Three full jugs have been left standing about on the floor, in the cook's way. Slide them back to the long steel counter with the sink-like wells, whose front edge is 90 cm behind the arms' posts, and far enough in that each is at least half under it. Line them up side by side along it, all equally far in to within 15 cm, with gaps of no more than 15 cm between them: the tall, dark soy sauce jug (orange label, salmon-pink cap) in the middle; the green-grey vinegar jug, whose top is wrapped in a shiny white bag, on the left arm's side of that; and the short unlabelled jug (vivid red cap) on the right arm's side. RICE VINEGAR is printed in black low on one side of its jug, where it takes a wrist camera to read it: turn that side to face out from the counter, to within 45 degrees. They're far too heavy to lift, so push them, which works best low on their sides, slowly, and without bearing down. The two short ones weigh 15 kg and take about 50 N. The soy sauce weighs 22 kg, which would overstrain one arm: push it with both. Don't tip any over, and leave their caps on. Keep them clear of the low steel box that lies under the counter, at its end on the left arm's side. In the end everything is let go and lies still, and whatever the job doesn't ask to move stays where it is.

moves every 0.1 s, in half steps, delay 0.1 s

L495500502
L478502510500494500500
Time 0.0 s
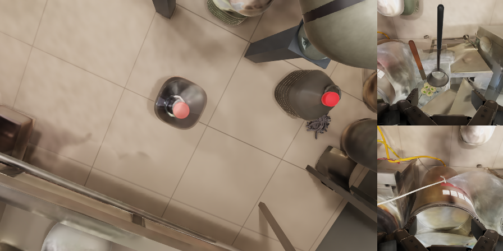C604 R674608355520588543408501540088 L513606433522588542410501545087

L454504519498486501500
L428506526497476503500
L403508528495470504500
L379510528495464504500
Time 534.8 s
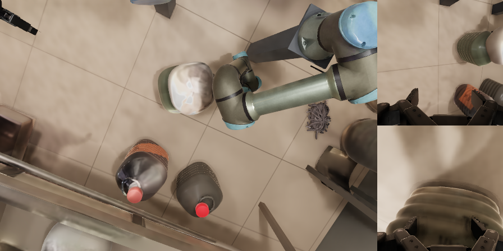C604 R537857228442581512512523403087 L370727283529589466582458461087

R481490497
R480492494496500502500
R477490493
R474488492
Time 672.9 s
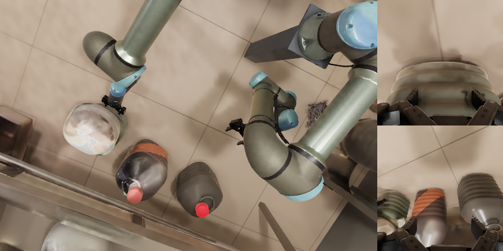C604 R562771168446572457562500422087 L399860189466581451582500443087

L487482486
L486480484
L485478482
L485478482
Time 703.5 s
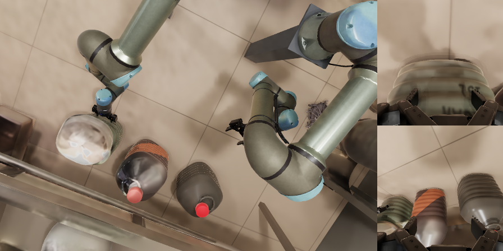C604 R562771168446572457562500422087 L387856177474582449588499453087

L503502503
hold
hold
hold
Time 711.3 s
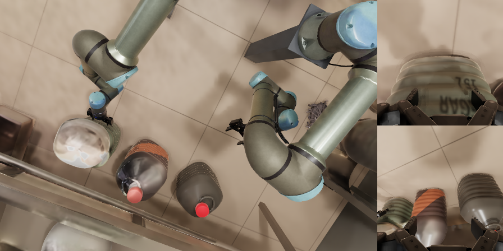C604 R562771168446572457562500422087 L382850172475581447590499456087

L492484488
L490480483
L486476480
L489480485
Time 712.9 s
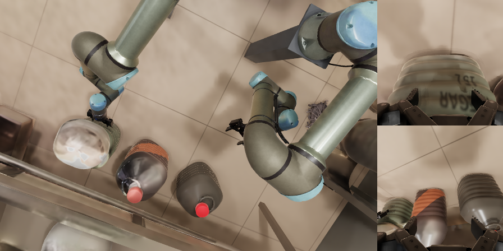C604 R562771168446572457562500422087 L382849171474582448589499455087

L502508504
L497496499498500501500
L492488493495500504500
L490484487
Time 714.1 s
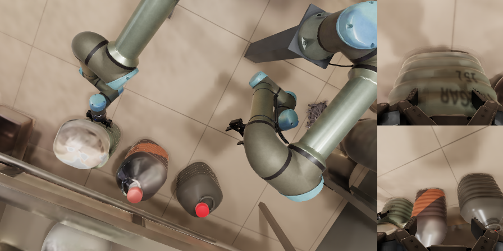C604 R562771168446572457562500422087 L382848171474581448589500455087

L486476484
L485474482
L485474482
L485474481
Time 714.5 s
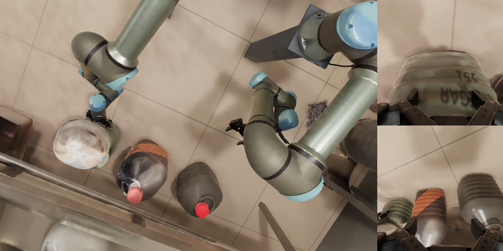C604 R562771168446572457562500422087 L382848170474582448589500455087

L485472481
L484472479
L484470479
L480468474
L480472476
L476466471
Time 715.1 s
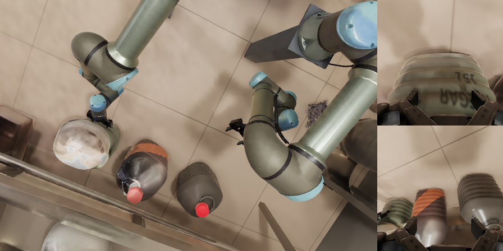C604 R562771168446572457562500422087 L382847170474582448589499455087

L477470473
L500500500500500500500
L500500500
L502502505
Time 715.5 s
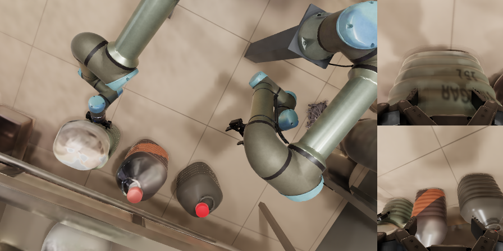C604 R562771168446572457562500422087 L382846169474581448589499455087

L502500504
L497496499
L495488494497502503500
L490482487495506504500
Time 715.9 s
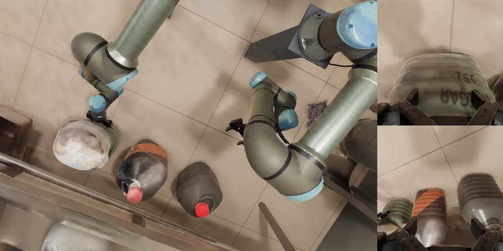C604 R562771168446572457562500422087 L382847170474582448589499455087

L489480485495506504500
L492482486
L490478483
L484474479
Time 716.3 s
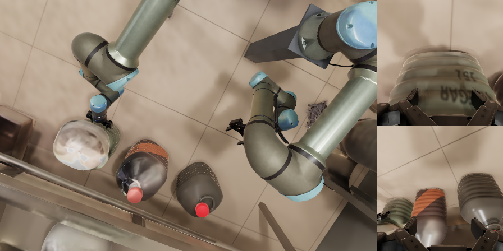C604 R562771168446572457562500422087 L382845169472581448588500453087

L487474482
L484474479
L485474482
L484474479
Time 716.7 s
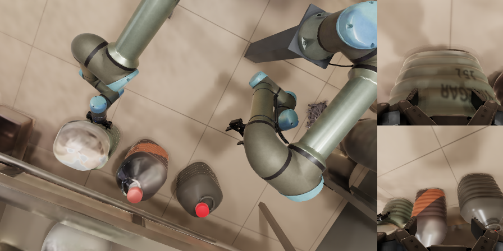C604 R562771168446572457562500422087 L382845169473581448588500453087

L500500500500500500500
L500500500
L502502504
hold
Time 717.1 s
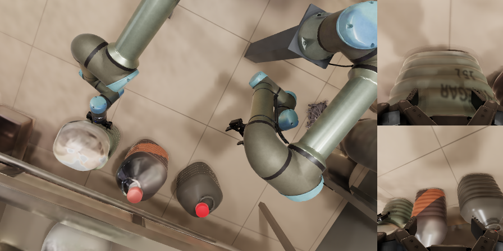C604 R562771168446572457562500422087 L382845169473581448588499453087

hold
L502510505
L506522508498502501500
L508534512
L508536512
L506526508
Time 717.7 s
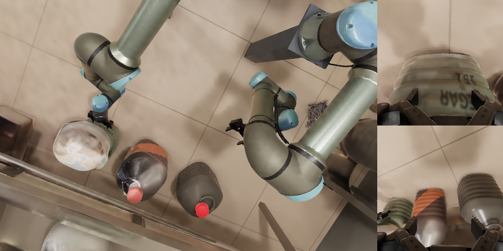C604 R562771168446572457562500422087 L383849170472580448588499452087

L504526505
L503530501
L504538500
L505536502
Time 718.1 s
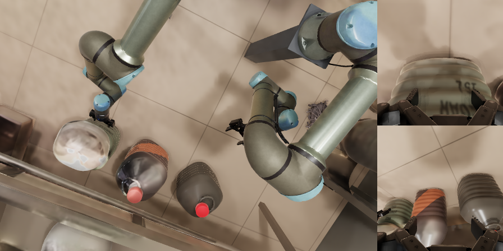C604 R562771168446572457562500422087 L384854170472580448588499452087

L499524494
L493512485
L491496480
L493490484
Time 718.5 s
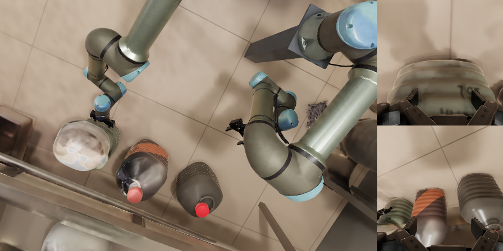C604 R562771168446572457562500422087 L383856167472580448588499452087

L492486488
L490482487
L490480487
L488476483
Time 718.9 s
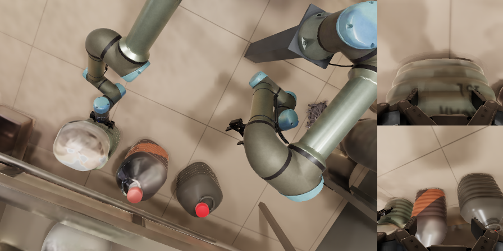C604 R562771168446572457562500422087 L383856167473581449588499452087

L486476484
L485474482
L485474482
L485472481496500506500
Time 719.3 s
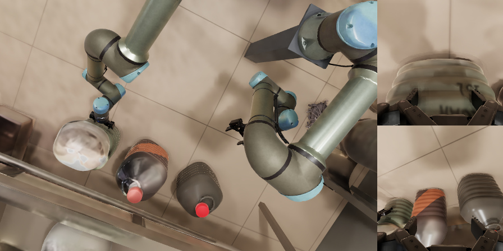C604 R562771168446572457562500422087 L383857168473582450588499452087

L479464472496500506500
L482470475
L478466470
L481468471
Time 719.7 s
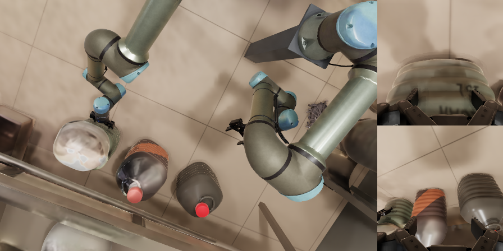C604 R562771168446572457562500422087 L383856167473582450587499452087

L481468471495500504500
L478468470
L484474479
L484476479
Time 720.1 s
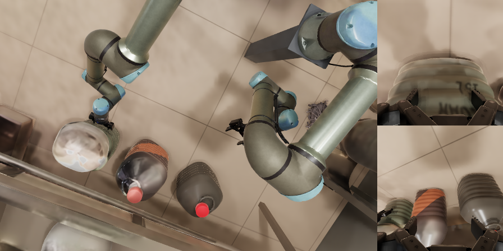C604 R562771168446572457562500422087 L382855166472582450587500451087

L484476479
L482474475
L488480483
L482476475
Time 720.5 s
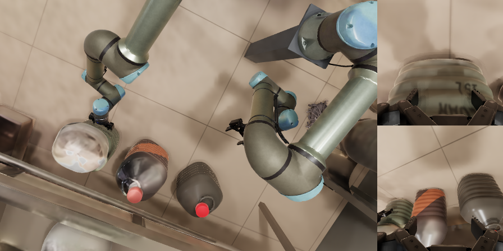C604 R562771168446572457562500422087 L380853164472581449587500451087

L492484486
L484480479
L500500500500500500500
L500500500
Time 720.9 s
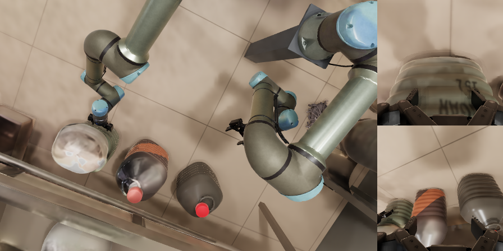C604 R562771168446572457562500422087 L381853164472581449587500451087

L502498504
hold
hold
L497496497
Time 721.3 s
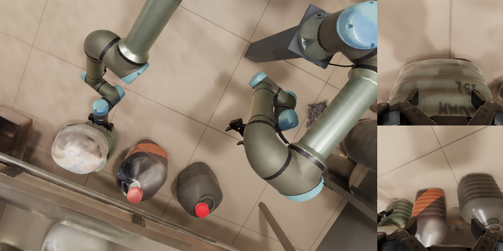C604 R562771168446572457562500422087 L381853165472581449587500451087

L497496497
L497498499
L500500500
hold
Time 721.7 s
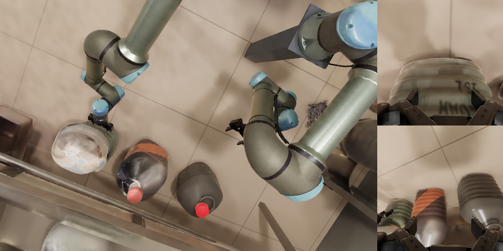C604 R562771168446572457562500422087 L381853165472581449587500451087

L500500500
L498500505
L496498515502496499500
L494498525502494499500
L493494534502492499500
L494492540500490500500
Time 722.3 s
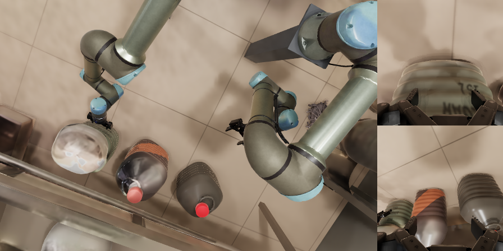C604 R562771168446572457562500422087 L380853168473582449589500454087

L495486548502488499500
L499480555502488499500
L503472565501488497500
L508464571499486498500
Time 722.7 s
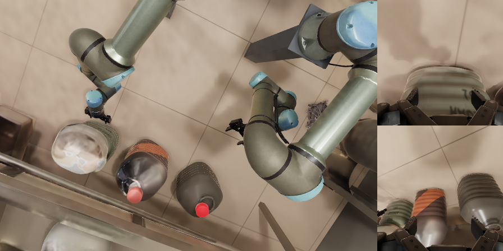C604 R562771168446572457562500422087 L380850177478583448592500460087

L514456575497486499500
L520446579498486501500
L528436582498486501500
L533424584498484501500
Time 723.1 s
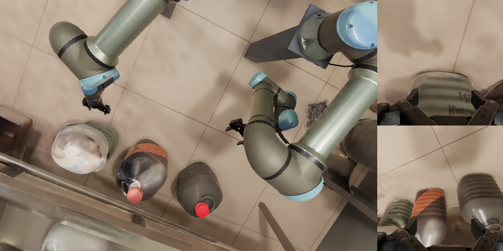C604 R562771168446572457562500422087 L383842191483582446595499468087

L542414584496484500500
L547406584496484500500
L554400581494486501500
L557394577494486501500
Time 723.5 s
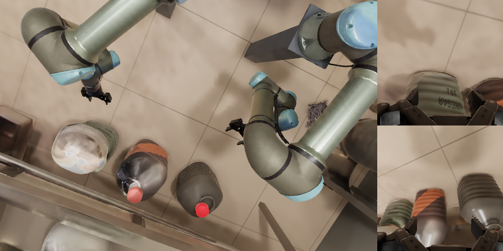C604 R562771168446572457562500422087 L393824209489581442598498479087

L559390572492488501500
L559388568495488502500
L560388561493490503500
L560392554495490502500
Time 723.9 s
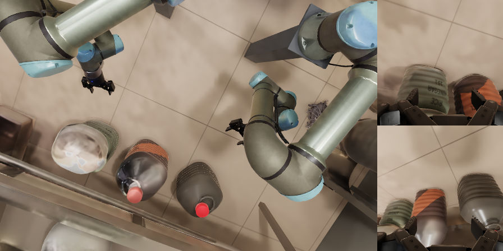C604 R562771168446572457562500422087 L402806220493578438599498486087

L556398545493492503500
L550408539495492502500
L543420533495494502500
L534434526496494502500
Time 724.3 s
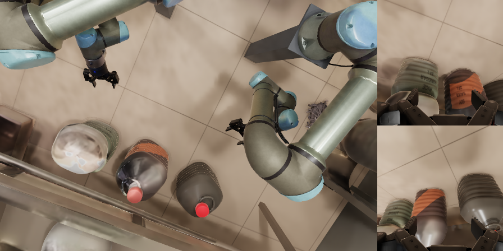C604 R562771168446572457562500422087 L414786229495575434600499492087

L526450519
L516470510
L506488504
hold
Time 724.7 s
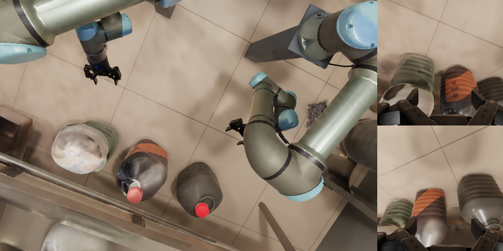C604 R562771168446572457562500422087 L417779232496575434600500493087

hold
hold
hold
hold
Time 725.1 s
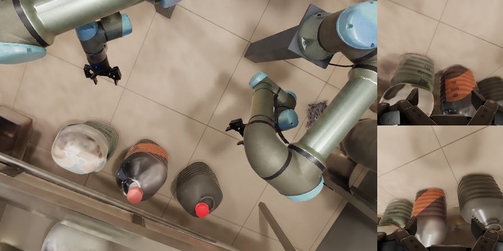C604 R562771168446572457562500422087 L417779232496575434600500493087

hold
hold
hold
hold
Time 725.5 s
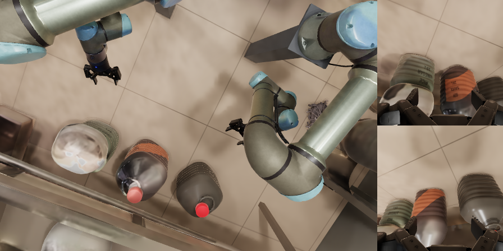C604 R562771168446572457562500422087 L417779232496575434600500493087

hold
hold
hold
hold
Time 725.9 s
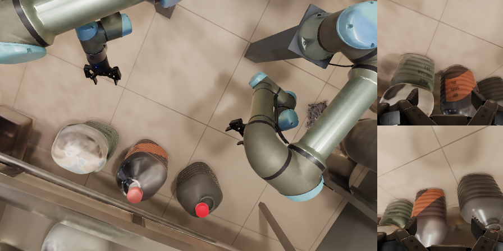C604 R562771168446572457562500422087 L417779232496575434600500493087

done
